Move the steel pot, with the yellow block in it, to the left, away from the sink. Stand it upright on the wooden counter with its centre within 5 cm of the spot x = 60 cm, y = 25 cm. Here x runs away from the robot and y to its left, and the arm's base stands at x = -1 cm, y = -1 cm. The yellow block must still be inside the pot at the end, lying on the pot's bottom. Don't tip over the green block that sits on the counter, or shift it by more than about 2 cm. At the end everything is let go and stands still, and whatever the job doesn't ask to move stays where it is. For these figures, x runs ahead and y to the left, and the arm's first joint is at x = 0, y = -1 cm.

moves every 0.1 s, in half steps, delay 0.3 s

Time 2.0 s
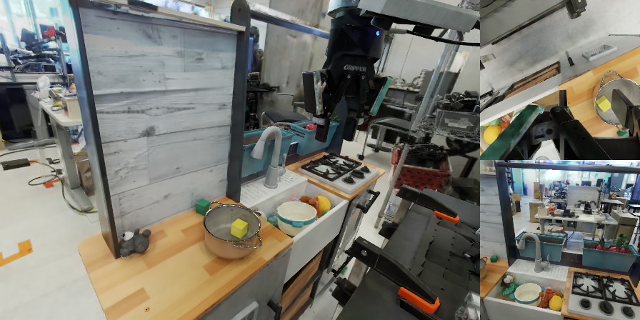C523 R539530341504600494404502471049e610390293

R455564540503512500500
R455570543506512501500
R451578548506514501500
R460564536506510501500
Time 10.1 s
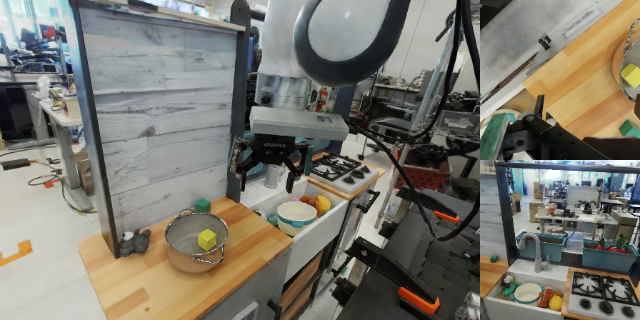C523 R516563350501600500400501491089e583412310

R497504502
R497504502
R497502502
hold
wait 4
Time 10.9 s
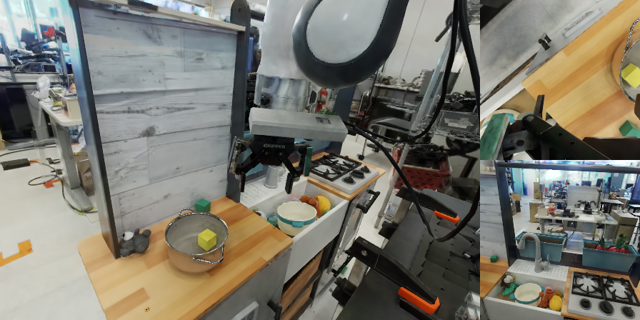C523 R516564350501600500400501491089e583413311

hold
hold
hold
hold
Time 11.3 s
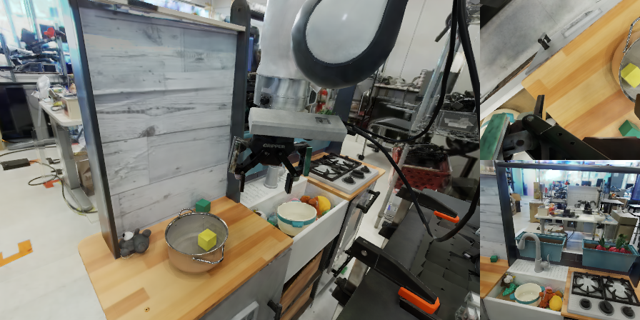C523 R516564350501600500400501491089e583413311

hold
hold
hold
hold
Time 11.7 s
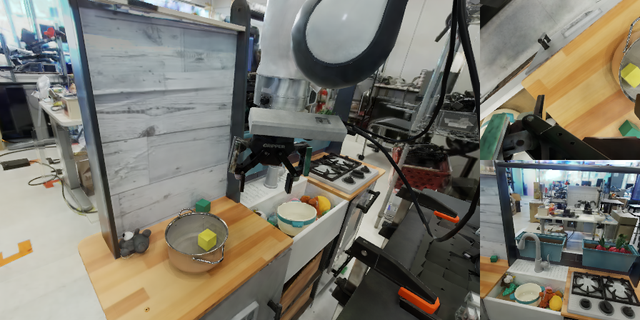C523 R516564350501600500400501491089e583413311

hold
hold
hold
hold
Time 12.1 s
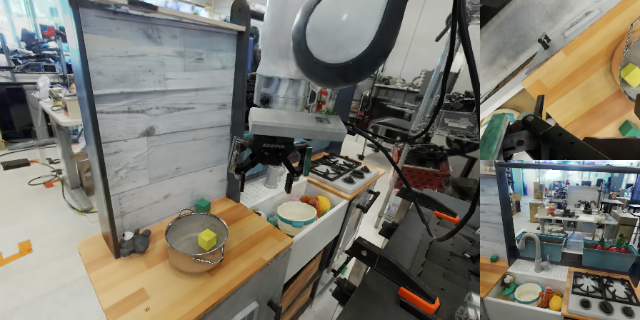C523 R516564350501600500400501491089e583413311

done
